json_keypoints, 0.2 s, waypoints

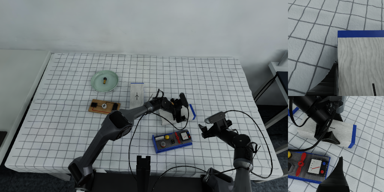R 240 -275 156, 69 26 -67, 45 -88 12, 71. L 357 -189 33, 16 -66 -74, -97 -25 2, 82. Camera -133 21 928, 55 2 -83, 5 -100 1
{"right": {"points": [157.4, -306.8, 236.8, 219.6, -234.9, 150.4, 261.0, -315.6, 161.4]}, "left": {"points": [338.6, -110.4, 121.3, 308.1, -202.1, 33.8, 406.8, -176.3, 31.9]}}

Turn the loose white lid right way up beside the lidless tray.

{"right": {"points": [157.8, -301.4, 236.4, 214.8, -221.0, 154.4, 259.9, -299.0, 158.9]}, "left": {"points": [342.3, -113.1, 130.5, 321.3, -206.0, 44.4, 409.1, -181.2, 44.6]}}
